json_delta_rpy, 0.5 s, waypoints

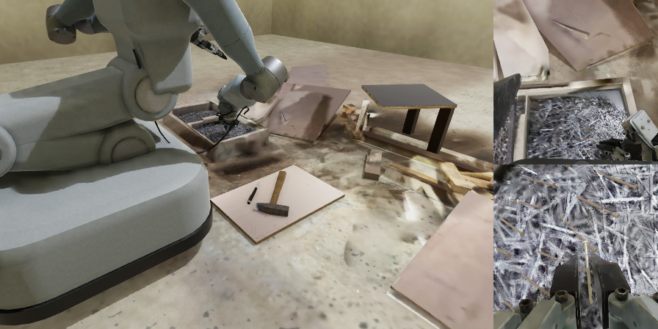R 409 255 90, 33 57 -75, 56 -76 -33, 11. L 410 286 420, 79 -9 -61, -14 -99 -3, 101. Camera -360 -881 685, 53 69 -50, 79 -61 0

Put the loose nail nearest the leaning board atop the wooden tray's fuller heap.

{"right": {"position": {"x": -4.6, "y": -16.9, "z": 47.5}, "rotation": {"roll": 0.1, "pitch": -0.1, "yaw": 0.2}, "grip": 0.34}, "left": {"position": {"x": -0.1, "y": 0.0, "z": 0.2}}}
